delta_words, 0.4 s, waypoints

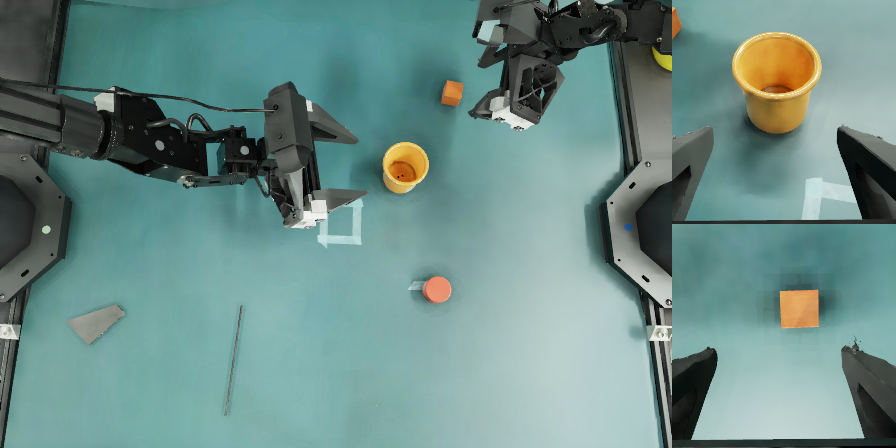R 200 604 323, -41 90 11, 23 -1 97, 66. L 28 595 207, 88 46 12, 15 -2 -99, 66. Camera 673, 1 98 22, 100 -1 0

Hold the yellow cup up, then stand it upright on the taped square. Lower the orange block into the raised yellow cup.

R left 5 down 4 away 6 tipnear 1 ccw 1 tipright 1 L right 10 up 5 away 2 tipaway 1 tipright 1
